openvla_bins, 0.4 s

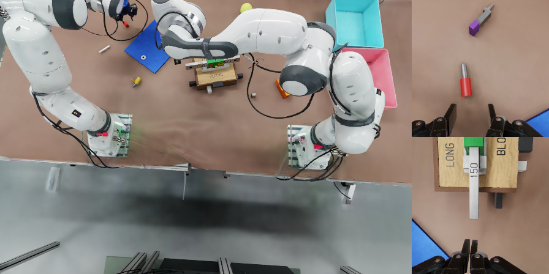R -133 -358 964, -1 21 98, 18 96 -21, 3. L -432 -647 1124, -19 -3 98, 89 -42 16, 43. Camera 1035, 0 -22 -98

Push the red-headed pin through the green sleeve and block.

128 128 128 128 128 128 9 120 126 131 139 125 109 131
